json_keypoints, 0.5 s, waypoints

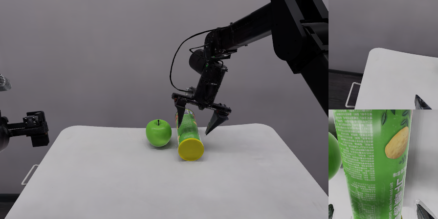R 444 -73 75, -2 28 -96, -2 -96 -28, 80. L 240 303 196, 96 3 -27, 6 -99 10, 88. Camera -227 28 447, 91 -2 -42, -3 -100 0
{"right": {"points": [446.6, -106.8, 189.9, 445.3, -25.2, 88.7, 443.3, -121.2, 60.8]}, "left": {"points": [124.6, 299.5, 228.2, 243.3, 249.6, 201.0, 237.1, 356.7, 190.8]}}

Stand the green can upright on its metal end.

{"right": {"points": [448.5, -95.7, 151.8, 448.1, -15.7, 50.3, 445.9, -107.8, 23.2]}, "left": {"points": [124.6, 299.5, 228.2, 243.3, 249.6, 201.2, 237.1, 356.7, 190.9]}}
